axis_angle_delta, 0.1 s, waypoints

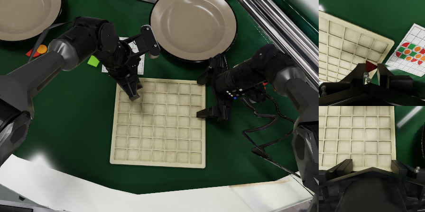R 365 -104 21, -5 50 -86, 100 10 0, 76. L 374 65 54, 7 -33 -94, 90 44 -9, 19. Camera -7 -1 865, 37 0 -93, 12 -99 5

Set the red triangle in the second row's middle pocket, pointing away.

right position: -0.8 -0.3 -1.6; rotation: -0.34 0.94 0.00 2.6
left position: -0.4 -3.4 0.1; rotation: -0.40 -0.50 -0.77 11.1; gripper: 0.5
